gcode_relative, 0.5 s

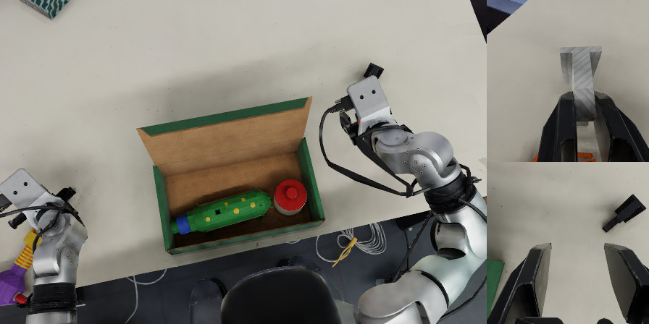R 345 -232 128, 70 0 -72, 13 -98 13, 41. L 355 367 73, 69 46 -56, 53 -85 -6, 12. Camera 76 37 933, 27 -6 -96, -23 -97 0

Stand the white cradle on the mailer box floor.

T1 G91 G1 X29.9 Y-32.2 Z-36.7 A3.9 B-5.9 C-32.2 S40.5
T2 G91 G1 X-41.5 Y-55.1 Z28.7 A15.5 B-7.8 C-35.1 S0.0
